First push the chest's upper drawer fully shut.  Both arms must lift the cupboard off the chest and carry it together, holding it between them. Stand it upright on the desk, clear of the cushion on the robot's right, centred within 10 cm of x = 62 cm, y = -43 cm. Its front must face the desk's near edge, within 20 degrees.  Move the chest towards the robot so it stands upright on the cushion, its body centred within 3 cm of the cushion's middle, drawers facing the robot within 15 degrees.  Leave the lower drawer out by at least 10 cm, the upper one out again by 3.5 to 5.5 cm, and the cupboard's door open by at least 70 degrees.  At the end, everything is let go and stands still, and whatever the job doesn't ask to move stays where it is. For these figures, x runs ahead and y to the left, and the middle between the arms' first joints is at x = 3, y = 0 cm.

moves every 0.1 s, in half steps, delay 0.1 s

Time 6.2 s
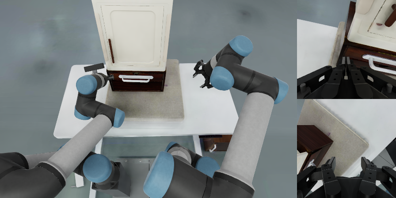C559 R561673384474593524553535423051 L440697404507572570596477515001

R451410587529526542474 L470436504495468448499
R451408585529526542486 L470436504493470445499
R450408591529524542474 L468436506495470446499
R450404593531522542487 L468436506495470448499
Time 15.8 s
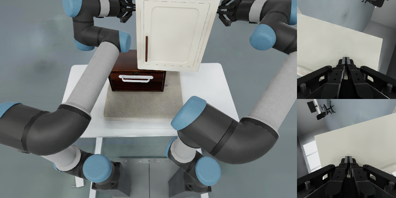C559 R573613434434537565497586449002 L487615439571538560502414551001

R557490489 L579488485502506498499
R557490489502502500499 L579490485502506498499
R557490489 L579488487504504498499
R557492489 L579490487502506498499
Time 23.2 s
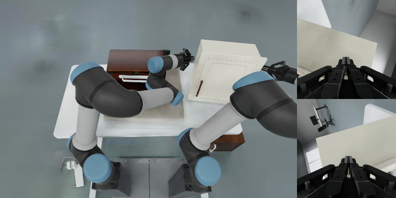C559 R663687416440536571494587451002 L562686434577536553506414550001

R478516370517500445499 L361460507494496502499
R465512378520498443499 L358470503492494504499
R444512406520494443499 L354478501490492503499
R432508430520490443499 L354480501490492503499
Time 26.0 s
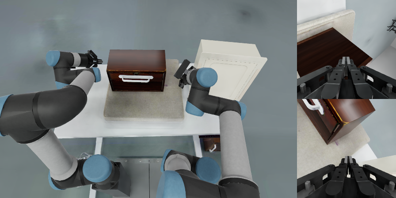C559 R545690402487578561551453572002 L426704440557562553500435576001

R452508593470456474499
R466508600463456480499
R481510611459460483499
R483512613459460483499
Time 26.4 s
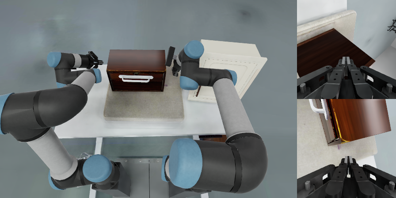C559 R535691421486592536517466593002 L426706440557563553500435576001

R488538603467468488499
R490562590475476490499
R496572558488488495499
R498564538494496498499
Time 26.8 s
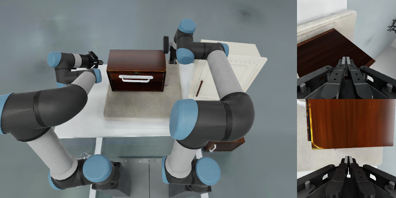C559 R533700438488598517500483598002 L426706440557563553500435576001

R499538514
R502518506
hold
hold
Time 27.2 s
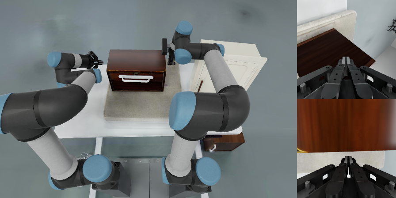C559 R533705440487598517500483599002 L426706440557563553500435576001

R490502499 L514498499
R480504499 L528498500
R478504499 L540498498
R488502499 L538496498
R494500502 L526494498
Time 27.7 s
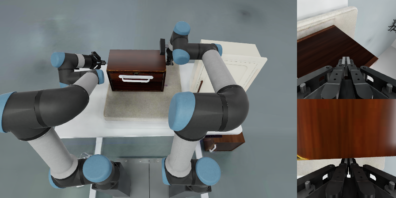C559 R530705440487598517500483599002 L431706440557563553500436577001

R494500502 L514492499
R494500502 L506492500
R494500500 L506492500
R494500500 L506492498
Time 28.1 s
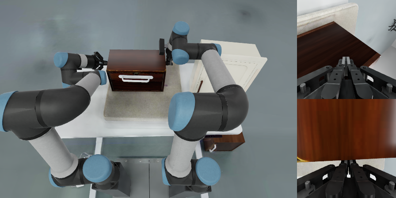C559 R529705440488598517500483599002 L434706440557563553500436577001

R494500500 L506492498
R494500500 L506492498
R494500500 L506492500
R494500500 L506492498
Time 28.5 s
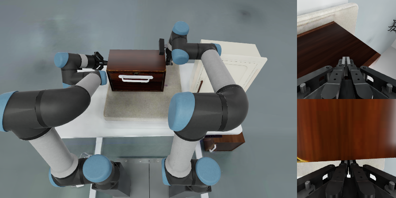C559 R529705440488598517500483599002 L434706440557563553499436577001

R494500500 L506492498
R494500500 L506492498
R494500500 L506492500
R494500500 L506492500
R494500500 L506492500
R494500500 L506492500
R494500500 L506492500
R494500500 L506492500
R494500500 L506492500
R494500500 L506492500
R494498500 L506490500
R492498500 L508490500
R500498494 L516490495
R509498491 L523490491
R515498485 L531490488
R515500485 L531490488
R515500483 L531490488
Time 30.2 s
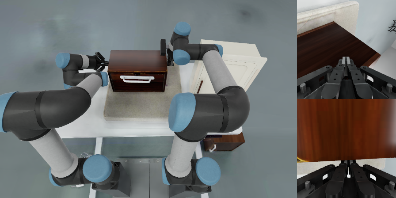C559 R532705438488598517500483599002 L437706438556563553499436577001

R515500483 L531490486
R515498483 L531490486500504498499
R515498483 L531490486
R515500483 L531490488
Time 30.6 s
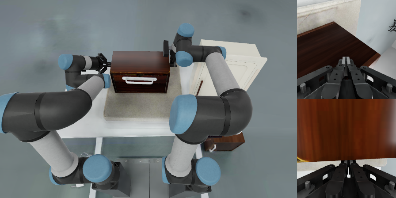C559 R536705436488598517500483599002 L440706436556563553499436577001

R517500481502502502499 L533490486
R517500481 L533490486
R517500481 L533490486
R507500488 L523490491
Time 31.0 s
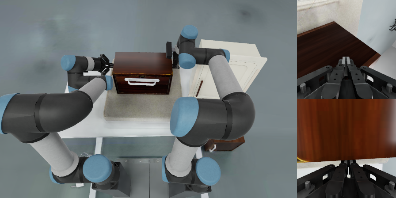C559 R540705433488598518501483598002 L444706434557563553500436577001

R500500494 L514490495
R494500496 L510490497
R494500496 L510490497
R494500498 L508490498
R494498498 L508490498
R494498498 L508490498
R494500498 L508490498
R494498498 L508490498
R494498498 L508490498
R494500498 L508490498
R494498498 L508490498
R494498498 L508490498
R502500498 L500490498
R512500499 L490492499
R517500479 L482490499
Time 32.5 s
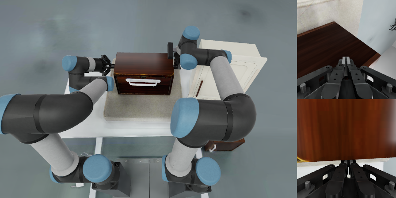C559 R541705433488598517501483598002 L445706433557563552500436577001

R517500457 L476488501
R511500415 L466470494
R509500386 L454452491
R505506360 L449438485502502500514
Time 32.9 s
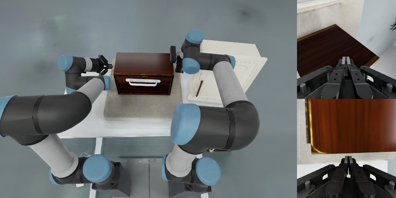C559 R544705423488598517501483599002 L441705432558563552500437578001

R503512356 L449434485
R493536361502500498499 L455432481504502500518
R482556369506500498499 L459430479504500500507
R458564405526500498514 L467434476504500500521
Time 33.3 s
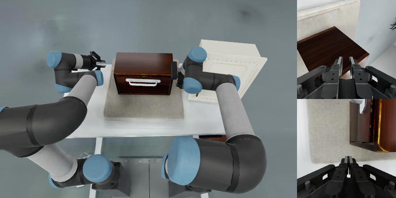C559 R543709398488598518501482598002 L433696428558564551501437578017

R438558436544500499513 L473436476502498500517
R423544477558498498525 L477440479504500500534
R424534495558498498514 L477438479504500500522
R425526509560498496525 L477440479504500500534
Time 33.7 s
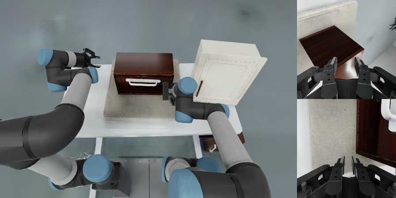C559 R532719388489589544500456590021 L428688424558564551501437578042

R427528510558500498514 L477438479502500500522
R427530510560500496526 L477442479502500500532
R427528510558500498514 L479442479504500500521
R421528511558500496525 L487458487504500500515
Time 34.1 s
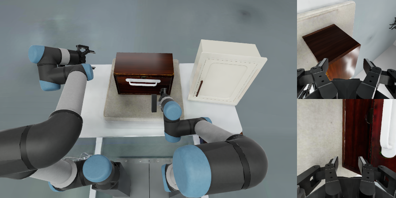C559 R519723391490567574498425567048 L425680420558564551501437578076

R415530513558500498514 L492472496
R415526521542500497515 L496484502
R416518529526500500500 L496484502
R428508532510500501500 L496484502
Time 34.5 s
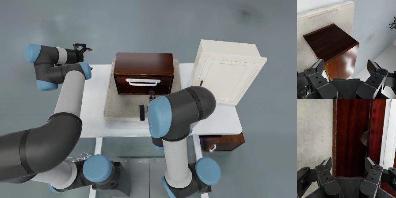C559 R504728394491540591497408540069 L424677418558564551501437577085

R438508528 L496486502
R469504516 L496486500
R488500507 L498486502
L498486502
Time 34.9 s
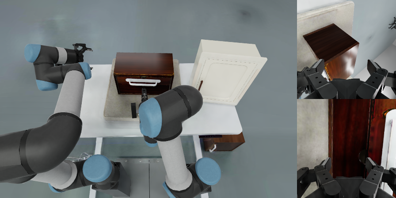C559 R494729398491537592497407537070 L424677418558563551501437577085

L498486502
L498488502
L498488502
L498490500
L498492500
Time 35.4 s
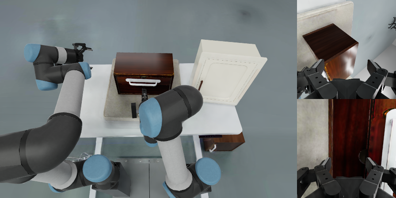C559 R494729398491537592497407537070 L424676419558563551501436577085

L498492500
L498492500
L498492500
L498492500
L498494500
L498494500
L500496500
hold
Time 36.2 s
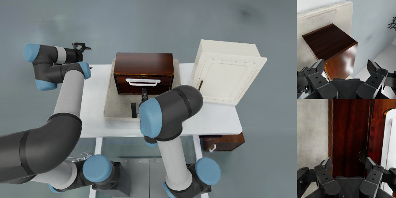C559 R494729398491537592497407537070 L423676419558563552501436577085

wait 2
R499506514
R498512526
R498518538
R498518538
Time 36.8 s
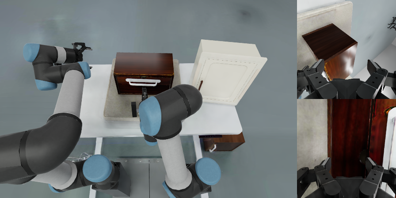C559 R494730401491537592497407537070 L423676418558563552501436577085

R496518534
R496516530
R497514524
R499512522
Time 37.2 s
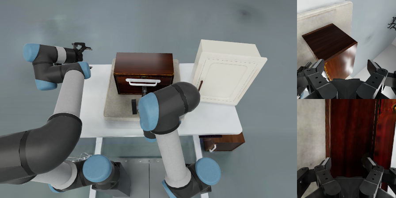C559 R494733407491537592497407537070 L423675418558563552501436577085

R497512516
R497514516
R497514510
R498514506
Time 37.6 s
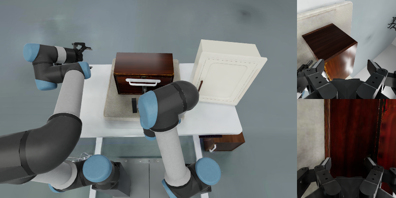C559 R494734409491537592497407537070 L423675419558563552501436577085

R498510502
R498506502
R498506502
R498506502
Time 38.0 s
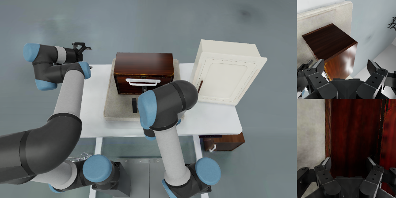C559 R494735410491537593497407537070 L423675419558563552501436577085

R498506502
R498506502
R498506500
R498506500
R498506500
R498506500
R498506500
R498504500
R498504500
R499506490
R499506480
R498504460
R499504448
R498504436
R498504434
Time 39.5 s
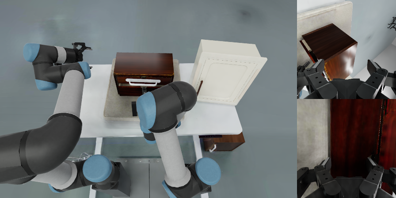C559 R494735403491537593497407536070 L423675419558563552501436577085

R498504432
R498504432
R498504432
R498504430
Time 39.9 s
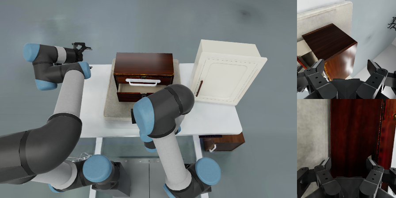C559 R494735392491537593497407536070 L423675419558563552501436577085

R498504434
R498504438
R498504462
R499504480
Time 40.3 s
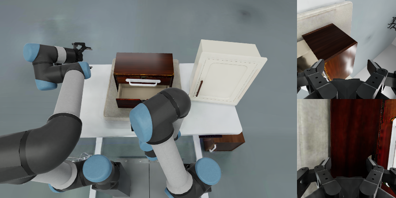C559 R494735381491537593497407536070 L423675419558563552501436577085

R498502496
R498504496
R498504496
R498504496
R498504496
R498504498
R498504498
R498504498
R498504496
R498504496
R498504498
R498504498
R498504498
R498490498
R498476498
R498452496490502497500
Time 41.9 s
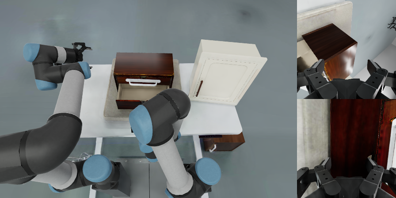C559 R494734380491537593497407537070 L423675419558563552501436577085

R498436496482504499500
R500408496472510498500
R500396498468514500500
R500420498478510501500
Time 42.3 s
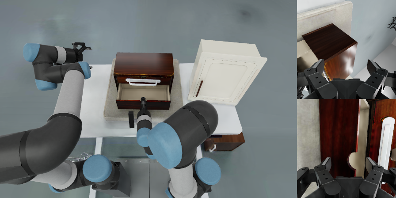C559 R494723379496549587497413549070 L423675419558563552501436577085

R499434522486508501490
R497444548488504499490
R500442572492504500480
R499460576496502502489
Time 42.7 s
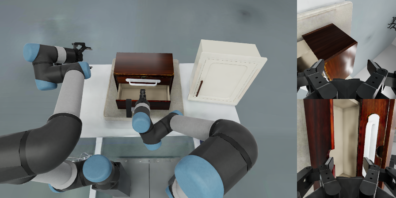C559 R494710384500558581499419558060 L423675419558563552501436577085

R500476568502500502483
R498478558500500502493
R500488532502500500494
R499494514
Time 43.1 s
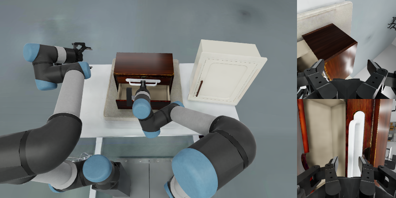C559 R494706396500559581500419559042 L423675419558563552501436577085

hold
hold
hold
R499506510
R499512518
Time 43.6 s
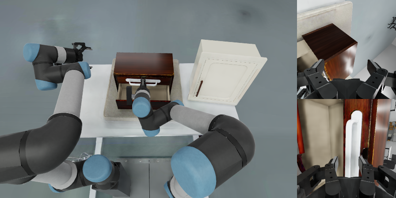C559 R494706397501559581500419559042 L423675419558563552501436577085

R499516524500500500493
R499516524500500500493
R500516526500500500490
R500516526
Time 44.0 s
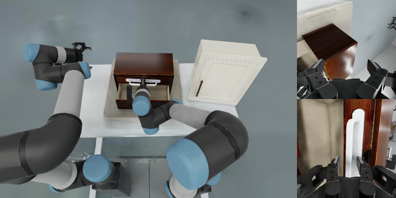C559 R494709400501559581500419559035 L423675419558563552501436577085

R499508518500500500466
R500502508500500500468
R500496502500500500470
R500498502500500502485
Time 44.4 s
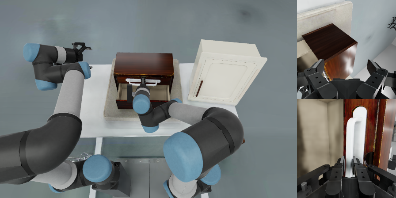C559 R494711403501559581500419559014 L423675419558563552501436577085

R500498502500500500488
R500498500500500500488
R500498500500500500488
hold
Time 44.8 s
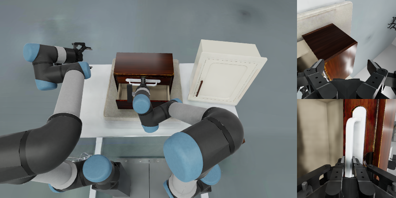C559 R494711403501559581500419559013 L423675419558563552501436577085

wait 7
R499500488
R499500478
R500500468
R500500468
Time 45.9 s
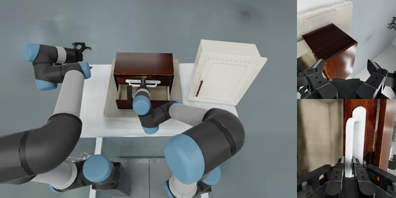C559 R494711401500559581500419559013 L423675419558563552501436577085

R500500466
R500500468
R500500468
R498500468
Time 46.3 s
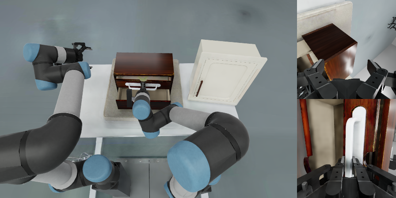C559 R494711395500559580500420559013 L423675419558563552501436577085

R499500478
R501500488
R500498498
hold
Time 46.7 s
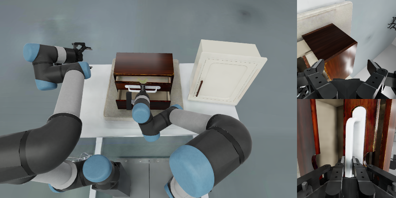C559 R493711392500559580500420559013 L423675419558563552501436577085

hold
R500498498502500500530
R500498498502500500530
R500498498502500500530
R500500498500500500519
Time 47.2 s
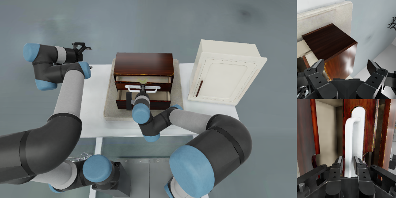C559 R493711392500559581501419559029 L423675419558563552501436577085

R501488480500500500508
R500476464
R515462445500506506500
R528460442499512512500
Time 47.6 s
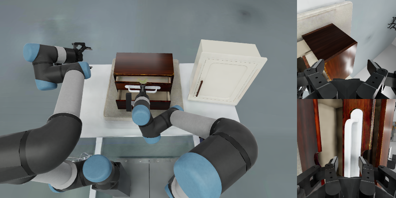C559 R493708388500559581501419559042 L423675419558563552501436577085

R562476464498526526500
R583498493498534536500
R599514516499540544500
R599516518499540546500
